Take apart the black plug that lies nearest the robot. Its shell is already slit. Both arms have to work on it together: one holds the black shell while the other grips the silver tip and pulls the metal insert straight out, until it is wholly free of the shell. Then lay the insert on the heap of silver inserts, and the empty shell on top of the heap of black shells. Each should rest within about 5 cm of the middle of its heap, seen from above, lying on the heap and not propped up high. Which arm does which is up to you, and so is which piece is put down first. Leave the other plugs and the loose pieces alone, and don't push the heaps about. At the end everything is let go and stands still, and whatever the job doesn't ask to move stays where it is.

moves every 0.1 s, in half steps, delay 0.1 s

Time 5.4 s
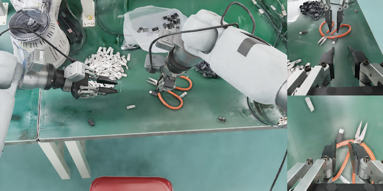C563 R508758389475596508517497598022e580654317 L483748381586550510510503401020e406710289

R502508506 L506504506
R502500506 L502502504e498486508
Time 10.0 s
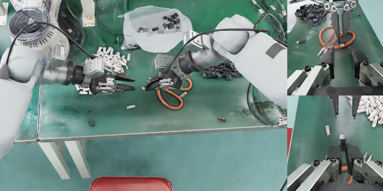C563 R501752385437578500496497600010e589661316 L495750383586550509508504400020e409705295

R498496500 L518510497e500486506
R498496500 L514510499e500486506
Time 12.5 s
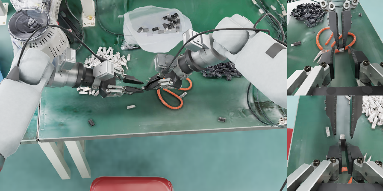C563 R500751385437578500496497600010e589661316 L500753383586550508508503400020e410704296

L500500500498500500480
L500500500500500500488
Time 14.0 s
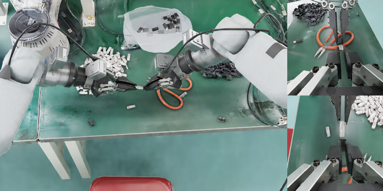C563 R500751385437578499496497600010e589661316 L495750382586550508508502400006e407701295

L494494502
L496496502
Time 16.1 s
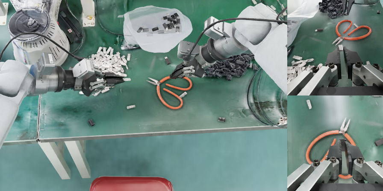C563 R520750395447584507511499599010e594659314 L486751389583549528530504405006e398702287

R543490526498512496491 L485506509500488498495
R547492525498512496491 L488506507498488498495
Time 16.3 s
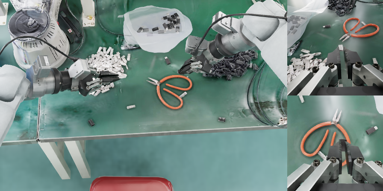C563 R525749398449585509516499599010e595660313 L484752391581548533536504407006e396702285

R558494529498514492491 L481504517500482498494
R572492536499516490491 L473510517500480498494
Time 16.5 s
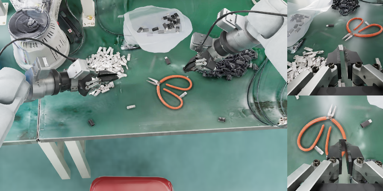C563 R529749401451586510520500598010e595659313 L482753393579548537541504409006e395703283

R549492525500510494491 L486508507500488498495
R547494527500510494491 L488508507498488498495
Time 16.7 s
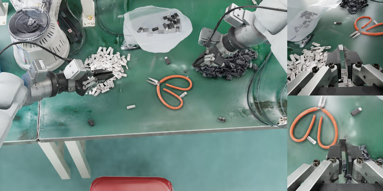C563 R536749404454588512525499597010e595659313 L480754395577548543547504412006e393703281

R556496531498514492491 L481508515500482498495
R572498538498518492491 L475512517500480498494
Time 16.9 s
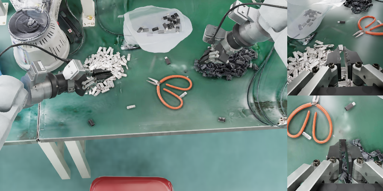C563 R540748406457589514528499596010e594659313 L478754397575547547551504414006e393704280

R547498525498512494491e500516502 L486510507498488500495
R543506522498510494491 L488510507500488500495
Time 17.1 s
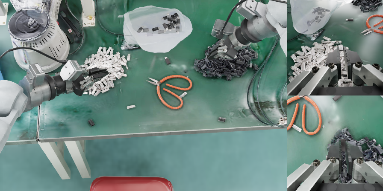C563 R547748410461591515533498594010e594660314 L476755398572547551557503418006e391705278

R535506524498510498491 L485510513502484498494
R545510525498512494491 L483516509500486498495
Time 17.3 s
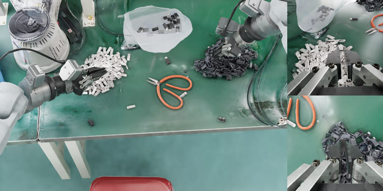C563 R550749412462591516536499593010e593662314 L474756400569547555561504421006e391705277

R537510520500510494491 L490512507498488498495
R523506513500506498491 L492506506500492498495e501516490
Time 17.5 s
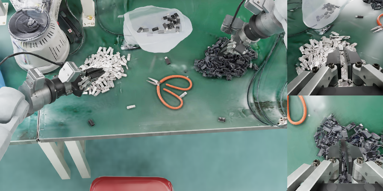C563 R553750414464592517539498592010e592664315 L473757401567546558564504423006e390706275

R520508509500504498491 L494508504500492498494e503518488
R518508509498504498491 L494512504500492498495
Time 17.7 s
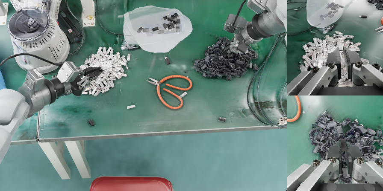C563 R556751415466592518541498591010e591665315 L472758402565546561567504426006e390708274

R516508509498504498491 L500512502500492498495
R514506509 L498510502500492500494
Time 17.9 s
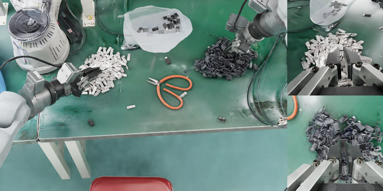C563 R558752416467593518542498591010e590666316 L471759403563546563569503428006e390709273

R514506507500504498491 L498510502498494500494
R514506507 L496508504498494498495
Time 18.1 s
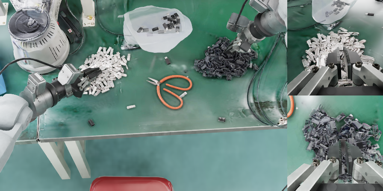C563 R559752417468593518543498590010e588667316 L471760403561546564571503430006e390710273

R512506507500504498491 L496508504500494498495
R510504505 L500508500
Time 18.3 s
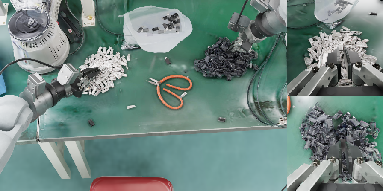C563 R560753417469593518544497590010e588668317 L470761404560546566573503432006e390710272

R504502502 L504504498
hold
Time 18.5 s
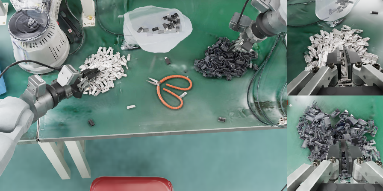C563 R561753418469593519545497589010e588668317 L470762404559546566573503432006e390710272

hold
hold
